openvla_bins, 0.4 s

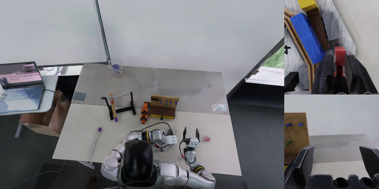R 296 210 1024, 16 -89 43, 99 14 -8, 61. L 149 324 1089, 31 45 84, 8 87 -49, 12. Camera 1136, 0 -51 -86

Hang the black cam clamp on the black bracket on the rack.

128 128 128 128 128 128 188 128 126 124 128 128 128 0
